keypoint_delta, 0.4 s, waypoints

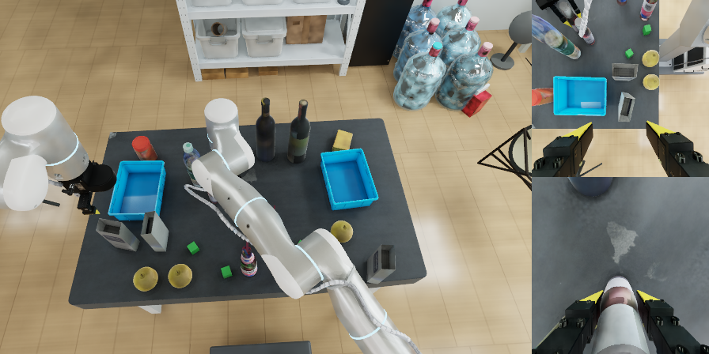R -144 1148 649, -1 100 0, 55 0 -84, 44. L -484 888 436, 0 100 0, 5 0 -100, 70. Camera 1204, 0 87 50, 100 0 0

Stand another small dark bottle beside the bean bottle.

R500498500485499524514501481 L500500500501500495500500504
